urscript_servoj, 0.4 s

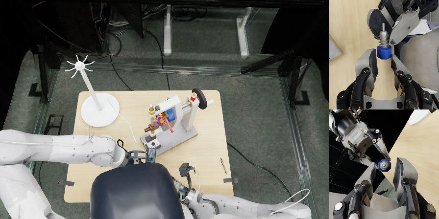R joints -62 -18 -8 -127 -9 -12 -33, 246 -36 167, 55 84 1, 51 -33 -80, 32. L joints -12 -55 41 -117 3 -20 -13, 249 2 161, -22 -64 -73, -96 4 26, 24. Camera 17 -44 1255, 44 -3 -90, -1 -100 2
servoj([-1.0796, -0.3219, -0.1316, -2.2154, -0.1557, -0.2145, -0.5815]) # right
rq_move(191) # right
servoj([-0.2117, -0.9630, 0.7218, -2.0342, 0.0552, -0.3555, -0.2345]) # left
rq_move(207) # left

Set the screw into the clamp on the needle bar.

servoj([-1.0765, -0.3236, -0.1291, -2.2166, -0.1495, -0.2119, -0.5772]) # right
rq_move(255) # right
rq_move(255) # left
